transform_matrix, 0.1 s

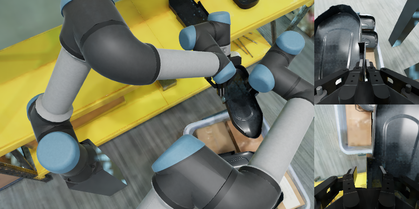R 748 158 129, 0 0 -100, -98 21 0, 42. L 620 209 123, -19 -61 -77, -96 28 0, 4. Camera 186 -28 1004, 19 33 -92, 87 -50 0
right matrix: -0.214 -0.977 0.000 0.748 -0.977 0.214 0.000 0.158 0.000 0.000 -1.000 0.129; gripper: 0.042
left matrix: -0.215 -0.959 -0.185 0.620 -0.737 0.284 -0.614 0.209 0.641 0.005 -0.767 0.123; gripper: 0.004

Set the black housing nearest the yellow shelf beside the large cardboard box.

right matrix: -0.214 -0.977 0.004 0.748 -0.977 0.214 0.001 0.158 -0.002 -0.003 -1.000 0.153
left matrix: -0.215 -0.959 -0.184 0.620 -0.737 0.283 -0.614 0.209 0.641 0.004 -0.768 0.122; gripper: 0.000
